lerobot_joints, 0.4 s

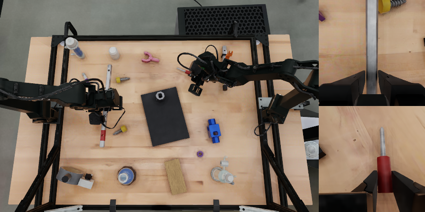R joints -28 96 37 7 2 -7, 184 -137 35, 33 51 -80, 91 -40 12, 14. L joints 5 81 45 -46 -8 96, 39 221 72, 15 -12 -98, -3 -99 11, 18. Camera -160 -3 949, 21 1 -98, 0 -100 -1
{"right_j1.pos": -27.5, "right_j2.pos": 95.9, "right_j3.pos": 37.0, "right_j4.pos": 7.0, "right_j5.pos": 2.5, "right_j6.pos": -7.0, "right_grip.pos": 18, "left_j1.pos": 4.6, "left_j2.pos": 80.5, "left_j3.pos": 44.5, "left_j4.pos": -46.4, "left_j5.pos": -8.2, "left_j6.pos": 96.4, "left_grip.pos": 22}

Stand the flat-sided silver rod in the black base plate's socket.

{"right_j1.pos": -23.9, "right_j2.pos": 93.1, "right_j3.pos": 34.6, "right_j4.pos": 8.6, "right_j5.pos": 2.1, "right_j6.pos": -17.7, "right_grip.pos": 0, "left_j1.pos": 5.6, "left_j2.pos": 79.3, "left_j3.pos": 48.0, "left_j4.pos": -47.1, "left_j5.pos": -6.9, "left_j6.pos": 91.8, "left_grip.pos": 0}
